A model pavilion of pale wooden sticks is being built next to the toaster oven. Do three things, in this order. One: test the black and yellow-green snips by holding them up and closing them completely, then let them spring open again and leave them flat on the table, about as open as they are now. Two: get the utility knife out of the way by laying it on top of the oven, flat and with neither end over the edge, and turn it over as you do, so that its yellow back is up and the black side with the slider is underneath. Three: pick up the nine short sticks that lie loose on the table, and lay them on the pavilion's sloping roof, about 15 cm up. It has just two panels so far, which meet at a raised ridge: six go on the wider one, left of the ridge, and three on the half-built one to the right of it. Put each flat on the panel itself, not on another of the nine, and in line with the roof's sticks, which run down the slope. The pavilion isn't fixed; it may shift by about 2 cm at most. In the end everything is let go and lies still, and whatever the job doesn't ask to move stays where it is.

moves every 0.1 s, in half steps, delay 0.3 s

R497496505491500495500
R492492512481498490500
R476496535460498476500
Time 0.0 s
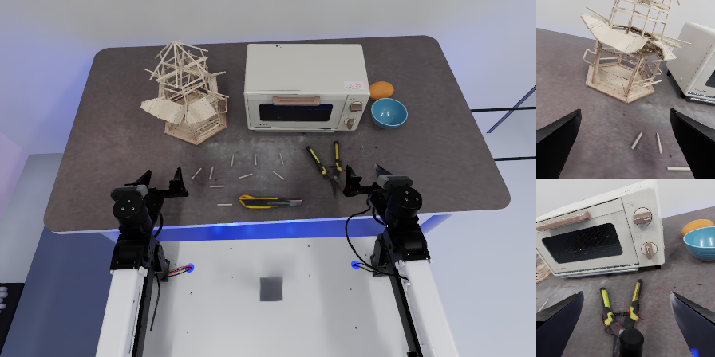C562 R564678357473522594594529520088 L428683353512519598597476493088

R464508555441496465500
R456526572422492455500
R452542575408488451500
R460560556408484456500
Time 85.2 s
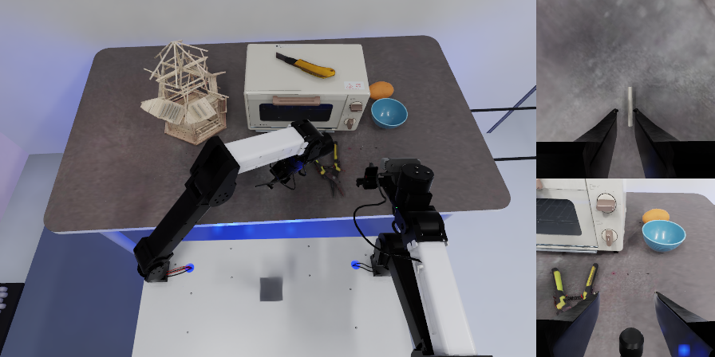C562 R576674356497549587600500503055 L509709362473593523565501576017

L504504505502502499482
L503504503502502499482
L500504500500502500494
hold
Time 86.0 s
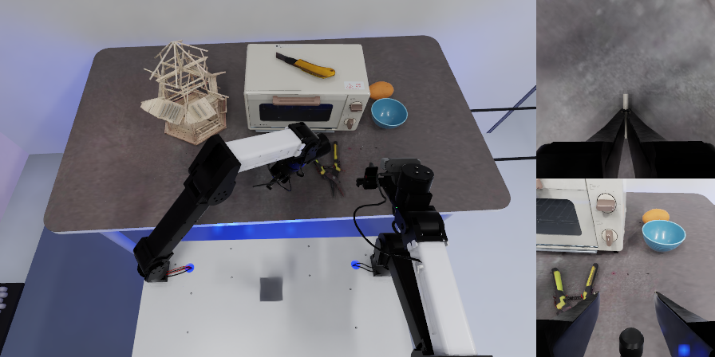C562 R576674356497549587600500503055 L509712364474594524565498576003

L445388540509508505497
L417384557513510507497
L396394572513512510497
L390404574514514511497
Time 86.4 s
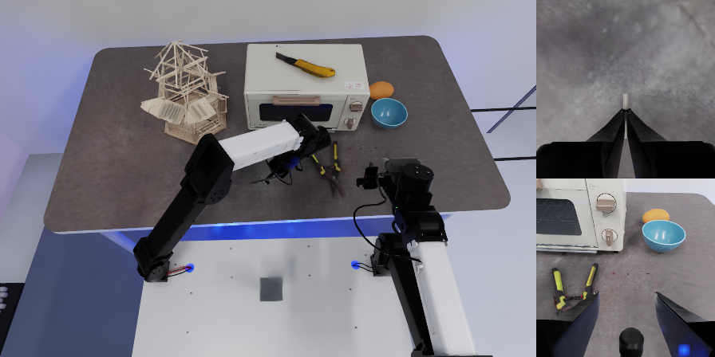C562 R576674356497549587600500503055 L506702365474593525567499574003

L386416575514516514497
L384420579516516513497
L383428582516516513497
L385432583516516513497
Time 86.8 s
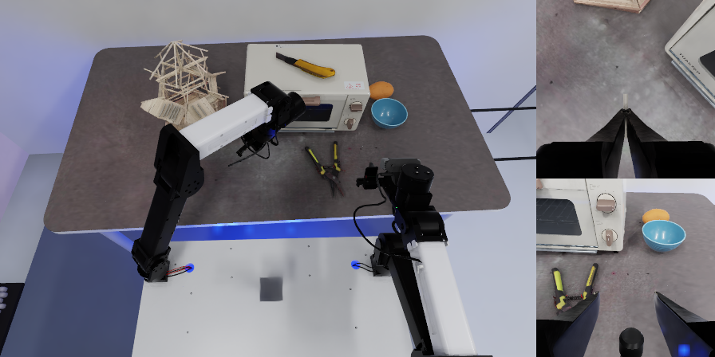C562 R576674356497549587600500503055 L487684378471590533571497571003

L400446576514516511497
L412458569513514510497
L443478551509510508497
L469492535508508507497
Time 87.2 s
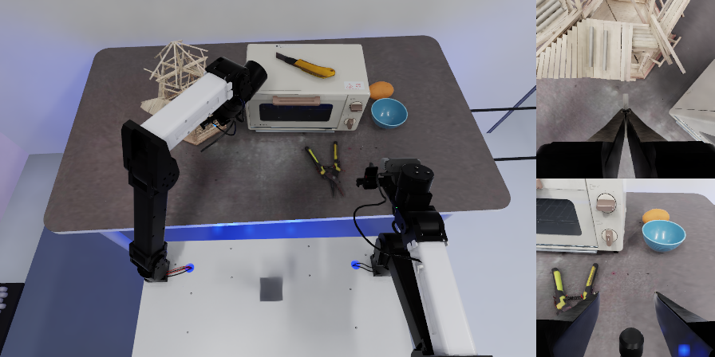C562 R576674356497549587600500503055 L465672392468585541576497565003

L491494520505506503497
L497492513506502501497
L499490508
L501490507
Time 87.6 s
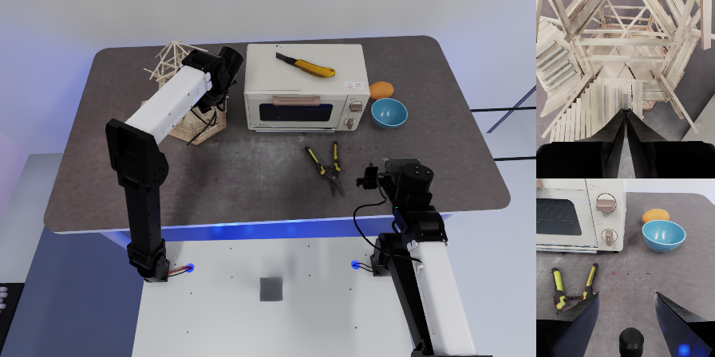C562 R576674356497549587600500503055 L455670400467583546580498560003

L499490506
L499490506
L499490506
L498492504
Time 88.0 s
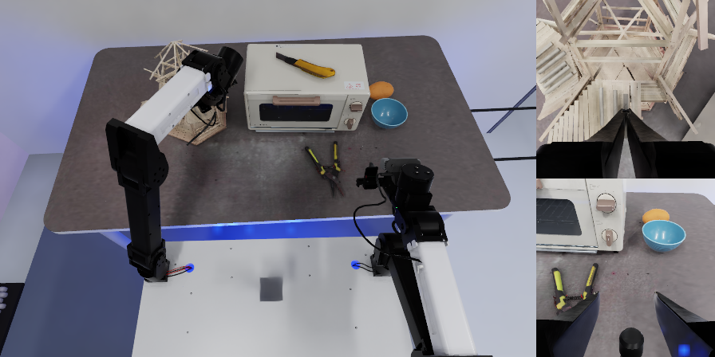C562 R576674356497549587600500503055 L455670401468583546580498560003

L498494501
L498494501
hold
hold
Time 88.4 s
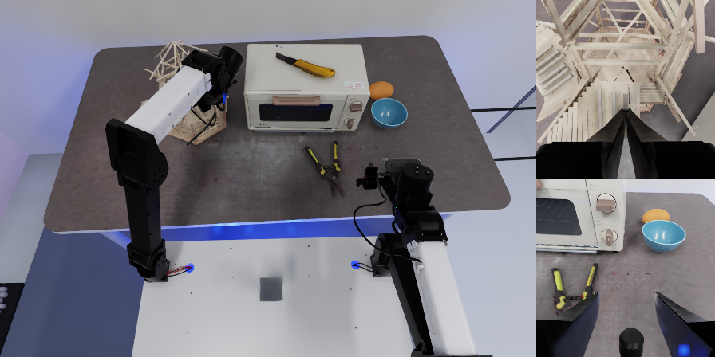C562 R576674356497549587600500503055 L455670401467582547580497560003

hold
L498506501
L497510503
L495522504
L494530505
L495526507
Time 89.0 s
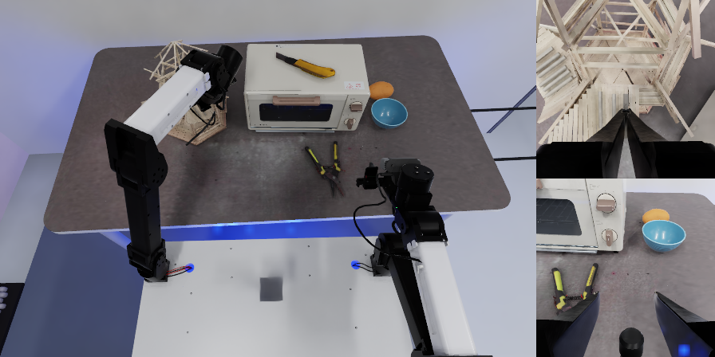C562 R576674356497549587600500503055 L454670402468582548580497560003

L497518505
L500510503
L502506499
L502504499500502500514
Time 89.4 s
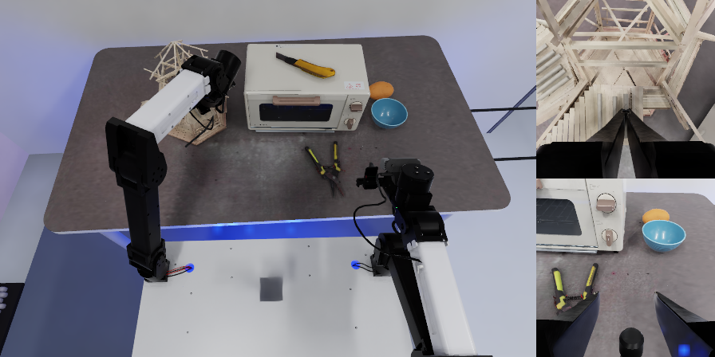C562 R576674356497549587600500503055 L453674403467581548580497560003

L502504499498502501505
L503496497
L505488496
L510474487
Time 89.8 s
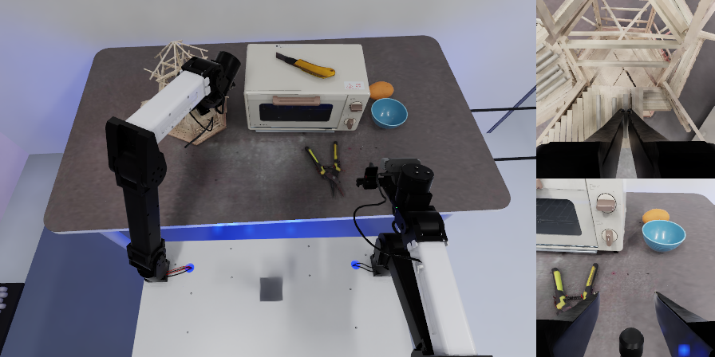C562 R576674356497549587600500503055 L453675403467581548580497560008

L514462479
L527458463500498500534
L533458452500498500534
L537468447500498500521
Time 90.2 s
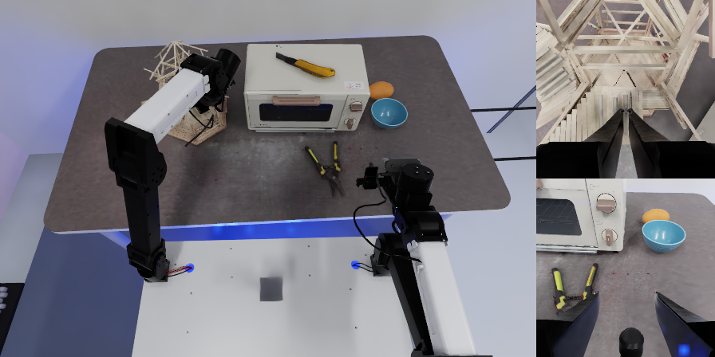C562 R576674356497549587600500503055 L453671402467581548581498559006

L535476448
L524484463
L515490475
L507494487
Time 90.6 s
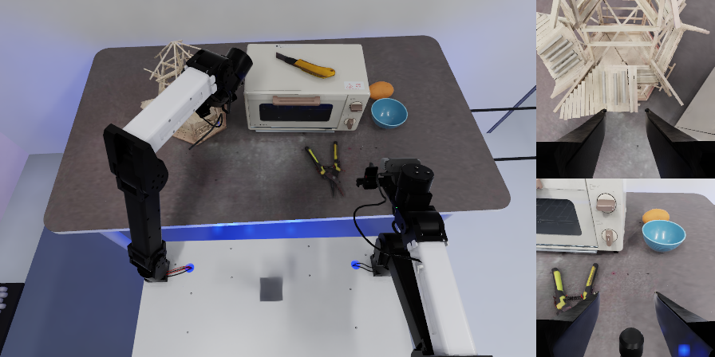C562 R576674356497549587600500503055 L460664394467581548581498559039

L501496494
L497498497
hold
hold
